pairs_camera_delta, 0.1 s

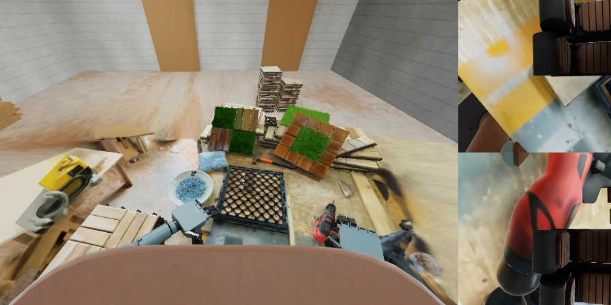R 436 351 619, 8 77 63, -80 43 -42, 107, tips -76 -55 120, -107 -175 113, -84 -190 108, -14 -81 61, 5 -92 52. L -98 323 630, -4 89 46, 40 -41 82, 117, tips -79 56 118, -105 187 105, -80 199 102, -12 82 61, 8 92 53. Base. Camera 711, 1 -73 -68

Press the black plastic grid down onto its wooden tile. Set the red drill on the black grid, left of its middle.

R: position x=-1 y=+6 z=+7 rotation rx=+0.0 ry=+0.1 rz=-0.1 grip=+3 thumb thumb_x=+0 thumb_y=-1 thumb_z=+0 index index_x=+1 index_y=+1 index_z=+0 middle middle_x=+0 middle_y=+1 middle_z=+0 ring ring_x=+0 ring_y=+0 ring_z=-1 little little_x=+0 little_y=+0 little_z=+0 | L: position x=+1 y=+0 z=+1 rotation rx=+0.3 ry=+0.4 rz=-0.3 grip=+3 thumb thumb_x=+0 thumb_y=+0 thumb_z=+0 index index_x=+0 index_y=+0 index_z=+0 middle middle_x=+1 middle_y=-1 middle_z=+1 ring ring_x=+0 ring_y=+0 ring_z=+0 little little_x=+0 little_y=+0 little_z=+0 | base forward=+0 left=+0 turn_left=+0.0
